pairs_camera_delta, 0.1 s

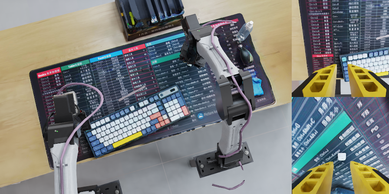R 174 -138 1247, -1 21 98, 91 41 -8, 30. L -235 77 1089, -8 -8 99, 96 -27 5, 20. Camera 1223, 0 -22 -98

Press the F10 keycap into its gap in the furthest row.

R: grip=-1 | L: position x=-1 y=+1 z=+0 rotation rx=-0.2 ry=-0.6 rz=-0.1 grip=-1
